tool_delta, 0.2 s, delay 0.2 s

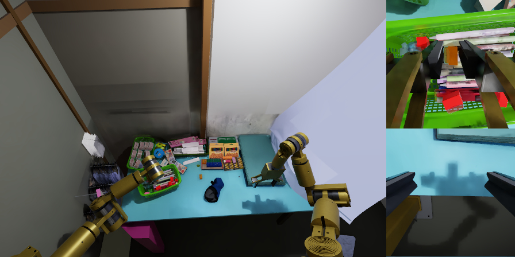R 371 1066 496, -2 100 3, 100 1 7, 91. L -247 1149 604, -9 95 29, 96 1 28, 22. Camera 1217, -1 76 65, 100 1 0

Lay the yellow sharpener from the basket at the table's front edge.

L504499484500500500493
